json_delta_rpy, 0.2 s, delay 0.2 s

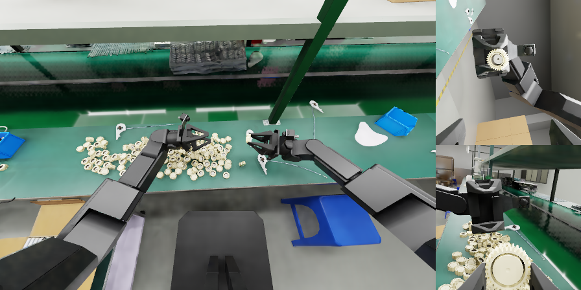R 485 -99 214, 19 97 17, 97 -21 10, 30. L 488 63 221, -1 -100 9, -15 9 98, 60. Base. Camera 218 24 641, 50 0 -87, 0 -100 0

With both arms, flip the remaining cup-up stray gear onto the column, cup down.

{"right": {"position": {"x": 3.6, "y": -15.8, "z": -7.9}, "rotation": {"roll": -5.1, "pitch": 2.5, "yaw": -1.6}, "grip": 0.23}, "left": {"position": {"x": -0.1, "y": 27.4, "z": -3.4}, "rotation": {"roll": -0.1, "pitch": -0.1, "yaw": -0.1}}}
